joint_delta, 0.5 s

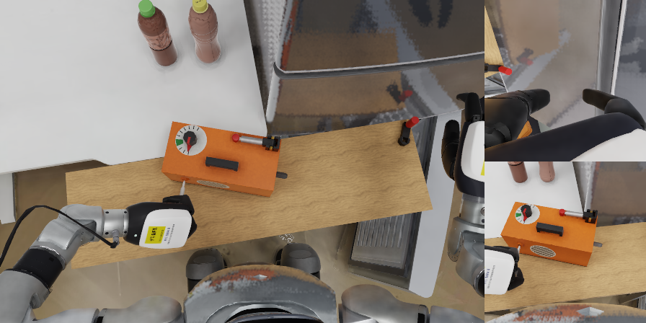R joints -22 -123 79 -26 18 13 -75, 317 -362 280, 80 -4 -60, 60 0 80, 40, tips -19 95 190, -20 149 198, -18 100 111, -38 101 108, -57 106 101. L joints -20 96 -61 -14 100 -12 61, 188 159 80, 30 -12 -95, -32 -95 2, 23, tips 10 102 189, 12 141 194, 12 102 112, 31 108 109, 50 113 101. Camera 117 22 891, 21 -1 -98, -5 -100 0

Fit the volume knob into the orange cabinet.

R500500500500500500500507t500500500i500500500m500500500r500500500l500500500 L498497505501500502498477t500500500i500500500m500500500r500500500l500500500
